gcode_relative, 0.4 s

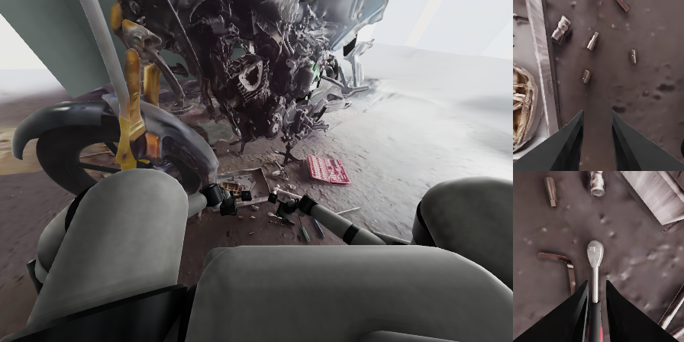R 440 -59 45, 18 39 -90, 91 -42 0, 19. L 407 164 130, 6 -22 -97, -98 -22 -1, 28. Base. Camera 67 59 750, 70 0 -71, 0 -100 0

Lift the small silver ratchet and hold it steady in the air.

T1 G91 G1 X-1.8 Y-2.2 Z-4.7 A-0.5 B0.3 C-0.3 S20.0
T2 G91 G1 X0.0 Y0.0 Z0.0 A0.0 B0.0 C0.0 S27.9
